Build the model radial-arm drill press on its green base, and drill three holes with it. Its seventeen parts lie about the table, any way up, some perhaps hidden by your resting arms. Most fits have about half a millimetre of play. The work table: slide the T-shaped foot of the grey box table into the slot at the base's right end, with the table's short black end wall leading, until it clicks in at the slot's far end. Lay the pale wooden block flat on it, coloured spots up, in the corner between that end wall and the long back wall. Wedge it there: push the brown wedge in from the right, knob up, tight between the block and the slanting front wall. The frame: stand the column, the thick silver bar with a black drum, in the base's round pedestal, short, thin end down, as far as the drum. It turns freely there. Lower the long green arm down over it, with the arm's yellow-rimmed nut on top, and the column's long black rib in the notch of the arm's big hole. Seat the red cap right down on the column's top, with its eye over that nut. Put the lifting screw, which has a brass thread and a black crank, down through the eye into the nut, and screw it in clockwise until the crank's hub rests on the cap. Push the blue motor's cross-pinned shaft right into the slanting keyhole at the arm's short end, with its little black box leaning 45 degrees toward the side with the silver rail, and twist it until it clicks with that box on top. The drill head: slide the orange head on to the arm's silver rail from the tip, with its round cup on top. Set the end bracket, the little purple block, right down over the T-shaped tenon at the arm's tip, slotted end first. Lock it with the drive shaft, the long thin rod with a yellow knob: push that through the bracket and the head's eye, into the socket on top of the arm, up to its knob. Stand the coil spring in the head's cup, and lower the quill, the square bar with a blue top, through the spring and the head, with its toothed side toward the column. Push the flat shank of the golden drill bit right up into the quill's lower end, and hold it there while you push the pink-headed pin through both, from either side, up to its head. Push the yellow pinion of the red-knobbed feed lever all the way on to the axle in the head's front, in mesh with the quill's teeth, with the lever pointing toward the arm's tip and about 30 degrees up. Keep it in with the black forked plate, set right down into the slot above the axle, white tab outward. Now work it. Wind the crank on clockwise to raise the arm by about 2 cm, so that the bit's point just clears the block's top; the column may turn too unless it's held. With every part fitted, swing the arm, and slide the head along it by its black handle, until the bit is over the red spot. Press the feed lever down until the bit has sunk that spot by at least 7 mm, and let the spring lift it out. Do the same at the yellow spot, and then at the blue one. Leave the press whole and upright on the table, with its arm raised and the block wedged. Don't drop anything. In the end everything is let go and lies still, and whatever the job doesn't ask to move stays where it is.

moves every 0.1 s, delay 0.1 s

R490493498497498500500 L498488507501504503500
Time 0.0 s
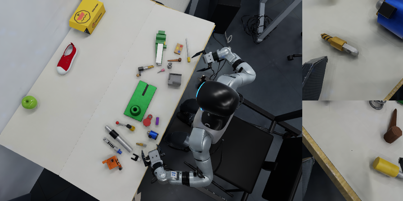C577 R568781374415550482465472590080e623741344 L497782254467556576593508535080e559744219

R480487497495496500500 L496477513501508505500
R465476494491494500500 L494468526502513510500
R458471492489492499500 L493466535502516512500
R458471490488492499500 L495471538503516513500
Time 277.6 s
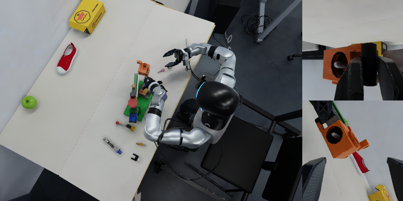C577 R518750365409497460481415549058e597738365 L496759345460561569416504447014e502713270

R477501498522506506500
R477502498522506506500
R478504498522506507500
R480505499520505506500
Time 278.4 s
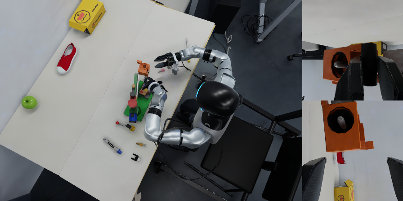C577 R507753364405502469494401512058e592743364 L496759345460561569416504447014e502713270

R492504499507502503500
R492503498506501503500
R492502497506501503500
R494503499505501502500
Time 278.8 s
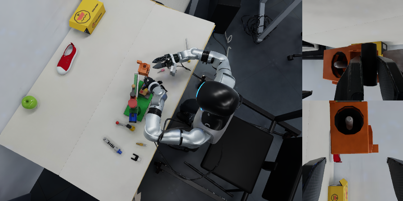C577 R504756363405503470496400505058e590745363 L496759345460561569416504447014e502713270

R496500499503501502500
R497497498
R498496499
R498496498
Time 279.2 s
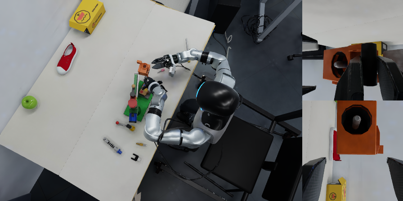C577 R504757363404503472496400502058e590745363 L496759345460561569416504447014e502713270

R498496498
R498496498
R499496499
R499497499
hold
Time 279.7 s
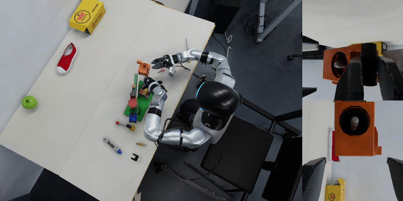C577 R503756363404502471497400502058e590745363 L496759345460561569416504447014e502713270

hold
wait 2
R497500500
R494500499
R492502499
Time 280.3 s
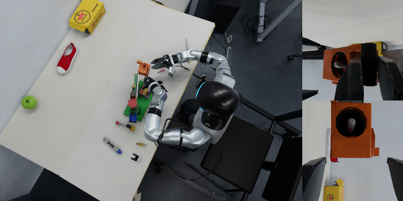C577 R502754362404500471499400502058e589746363 L496759345460561569416504447014e502713270

R493505499
R493505499
R492505500501501498500
R492505499
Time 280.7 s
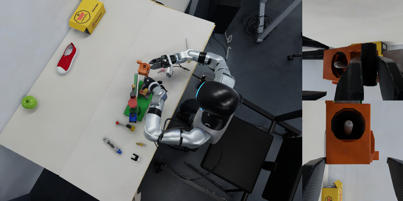C577 R499755362404500471499400502058e586746363 L496759345460561569416504447014e502713270

R492505499
R495504500
R495504500
R494504499
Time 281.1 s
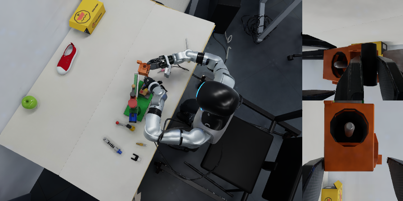C577 R497755361404501472499400502058e584747362 L496759345460561569416504447014e502713270

R492504497
R494504498
R494504498
R494504499
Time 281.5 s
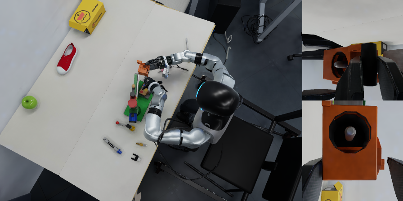C577 R495755361404501472499400502058e582747362 L496759345460561569416504447014e502713270

R492504498
R494504498
R497504499
R499503500
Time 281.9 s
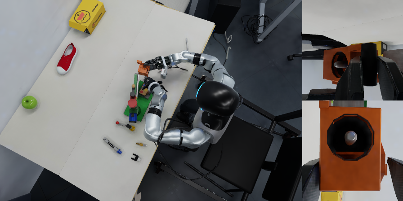C577 R493755360404501472498400502058e580747362 L496759345460561569416504447014e502713270

R499503500
R499502499
R500502499
hold
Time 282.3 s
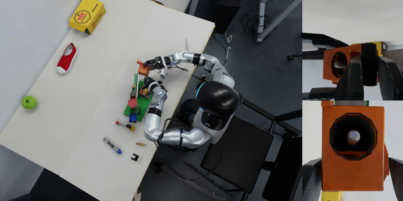C577 R493756360404502472498400502058e580747362 L496759345460561569416504447014e502713270

hold
hold
hold
R500500500500500500460
R500500500500500500460
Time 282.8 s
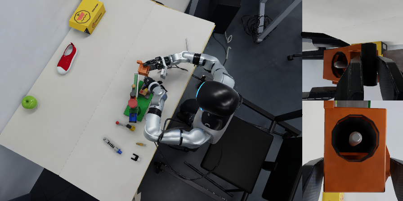C577 R493756360404502472497400501046e580747362 L496759345460561569416504447014e502713270

R500500500500500500460
R500500500500500500460
R500500500500500500460
hold
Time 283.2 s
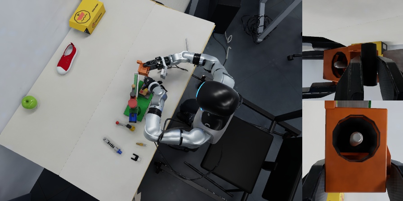C577 R493756360404502472497400501046e580747362 L496759345460561569416504447014e502713270

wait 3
L502500500500501500525
L503499501500501500525
L503500501500501500520
hold
hold
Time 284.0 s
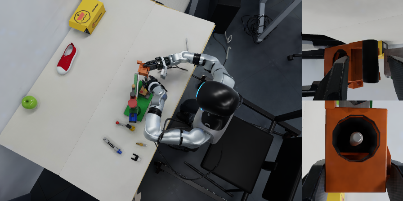C577 R493756360404503472497400501046e578746362 L496758345460560569415504447038e502712269

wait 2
R498499513500495501490 L505493490
R496499525499489502490 L508486481500499499500
R495504510499486501490 L510486477504497492500
R499514486497485498490 L510491478507496485500
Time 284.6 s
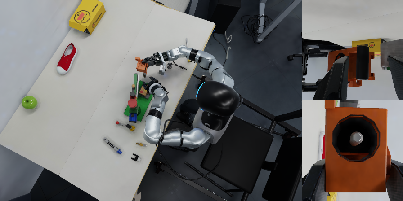C577 R489753366407498463502400500046e572743363 L498755340460560570416506447038e502712265

R501514479497489497490 L508497483510495480500
R500506489499495498490 L507499487510496479500
R501502499 L506501491510496479500
L504500491510496480500
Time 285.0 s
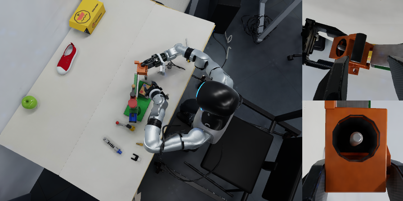C577 R490757360411500455499400501046e567741363 L499753335470560574424531444038e502713256

L504501490511496480500
L504501490511495480500
L504501490511495480500
L504500491511495479500
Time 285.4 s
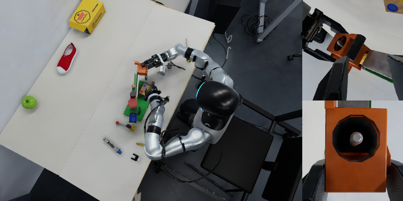C577 R490756360411500455499400502046e567741363 L501753332479556580437555445038e503715249

L503501490511495479500
L504501490511496479500
L504501490511496480500
L504501490510496480500
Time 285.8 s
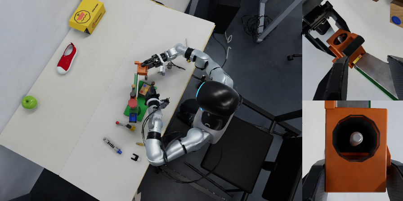C577 R490756360411500455499400502046e567741363 L501753328486549586456575450038e505717243

L505501490510496479500
L505501489510495479500e508509485
L504502489510495479500e508509486
L503500490511495480500
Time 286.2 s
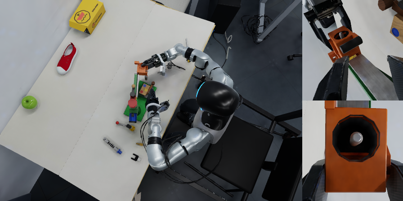C577 R490756361411500455499400502046e567741363 L502753325493540591481589459038e508719238

L503498491512496480500
L503500489511495479500
L503501489511495479500
L502501489510495479500
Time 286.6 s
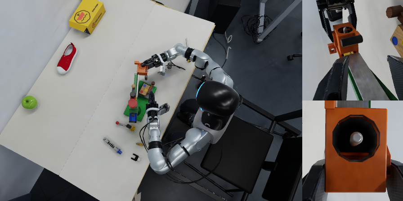C577 R490756361411500455499400502046e567741363 L502753322495530595501595470038e510721235

L503502489510495479500
L502502488510495479500
L503502487510495478500
L503503487510495478500
